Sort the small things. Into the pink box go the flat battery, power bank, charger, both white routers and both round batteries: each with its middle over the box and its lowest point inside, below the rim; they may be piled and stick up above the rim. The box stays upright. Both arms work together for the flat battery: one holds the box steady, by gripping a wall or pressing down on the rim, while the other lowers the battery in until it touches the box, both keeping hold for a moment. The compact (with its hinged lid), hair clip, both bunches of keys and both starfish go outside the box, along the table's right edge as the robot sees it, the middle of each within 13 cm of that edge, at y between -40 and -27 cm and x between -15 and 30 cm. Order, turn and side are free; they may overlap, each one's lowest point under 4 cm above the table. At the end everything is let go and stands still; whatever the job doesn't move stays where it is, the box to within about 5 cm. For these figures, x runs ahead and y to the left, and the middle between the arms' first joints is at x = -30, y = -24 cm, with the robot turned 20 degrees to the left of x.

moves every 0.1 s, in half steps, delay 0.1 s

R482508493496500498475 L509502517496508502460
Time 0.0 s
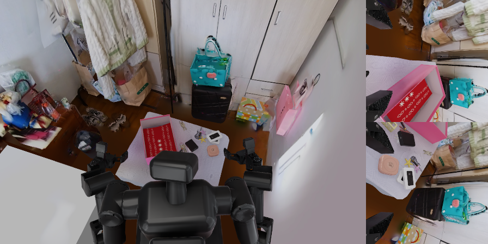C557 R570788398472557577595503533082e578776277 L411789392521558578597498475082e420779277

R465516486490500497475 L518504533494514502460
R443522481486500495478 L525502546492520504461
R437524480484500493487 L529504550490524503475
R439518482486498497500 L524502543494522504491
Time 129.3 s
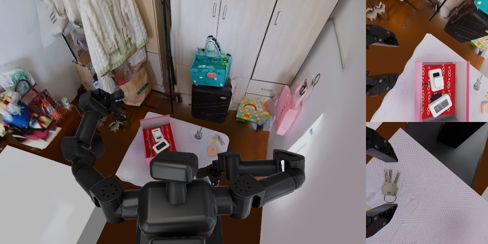C557 R533826351475596490465500594058e618726335 L413788443542590510523500403025e390729351

R500512498
R498510502
R498512500
R500512500
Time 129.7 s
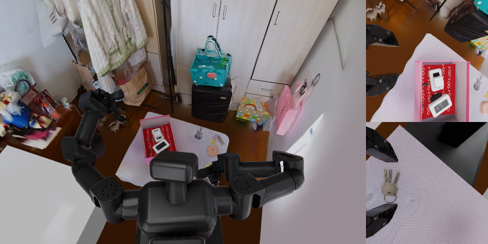C557 R532829351475596490465500594058e617728334 L413788443542590510523500403025e390729351

R500506500
R502506500
R502506500
R502504500
R502504500
R502506500
R502506500
R502504500
R502504500500500498515
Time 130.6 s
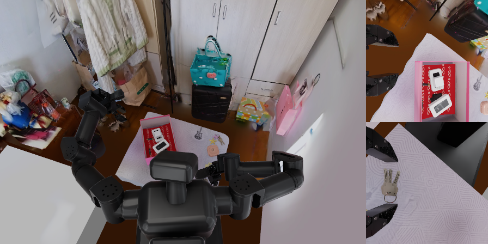C557 R532829351474596490465500594058e617728335 L413788443542590510523500403025e390729351

R502504500500500498515
R504504498500502498513
R502500500500502500507
hold
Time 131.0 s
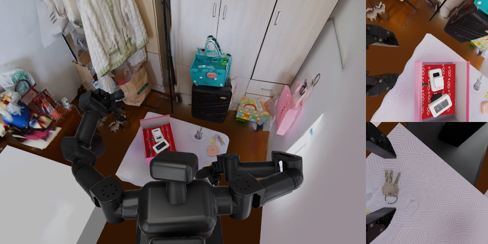C557 R533830351475596491466500594072e617728335 L413788443542590510523500403025e390729351

hold
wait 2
R500482502
R500464502
R498440504
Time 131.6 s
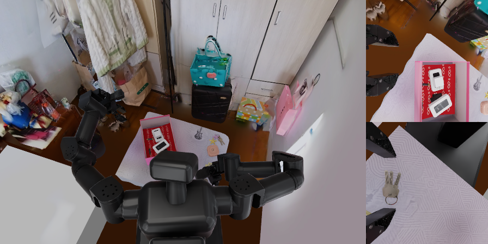C557 R533826351475596490466501594072e618727334 L413788443542590510523500403025e390729351

R498426504
R498414506
R502408508
R509420513
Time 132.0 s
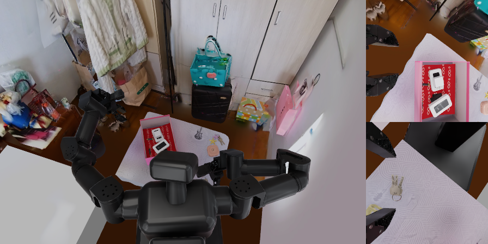C557 R533810350475596489466502594072e620721331 L413788443542590510523500403025e390729351

R519434517
R513464511
R502488508
hold
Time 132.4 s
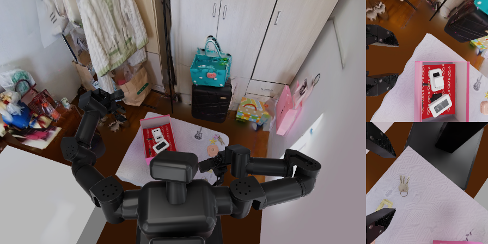C557 R536802352475596490466501594072e623717327 L413788443542590510523500403025e390729351

hold
hold
hold
hold
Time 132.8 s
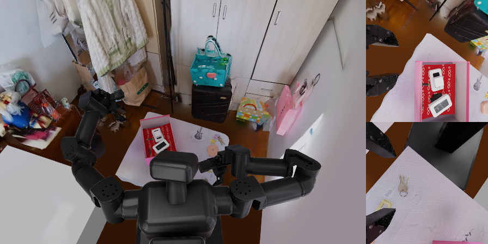C557 R536802352475596490466501594072e623717327 L413788443542590510523500403025e390729351

hold
hold
hold
hold
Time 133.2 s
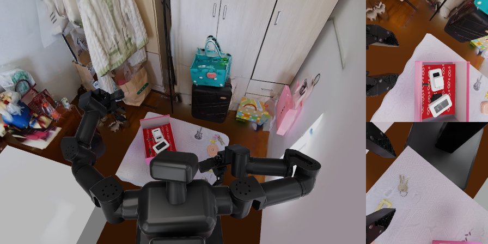C557 R536802352475596490466500594072e623717327 L413788443542590510523500403025e390729351

hold
hold
hold
hold
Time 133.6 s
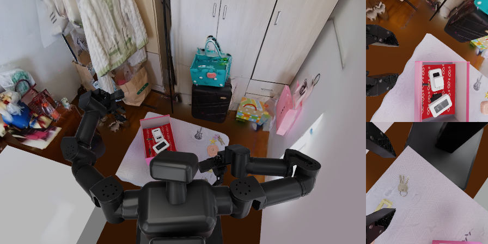C557 R536802352475596490466500594072e623717327 L413788443542590510523500403025e390729351

done
